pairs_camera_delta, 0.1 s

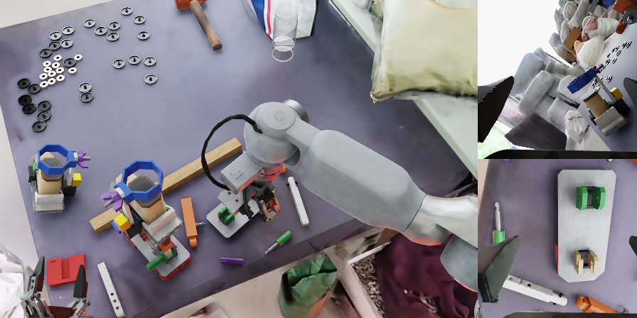R 15 98 1055, -14 48 87, -68 -68 26, 96. L -318 186 898, 2 -94 35, 43 32 84, 98. Camera 1030, 0 -55 -84

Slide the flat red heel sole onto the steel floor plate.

R: position x=+1 y=-15 z=+37 rotation rx=-4.6 ry=+4.2 rz=-2.1 grip=-1 | L: position x=-1 y=+4 z=+8 rotation rx=-1.6 ry=+4.6 rz=-4.2 grip=-1
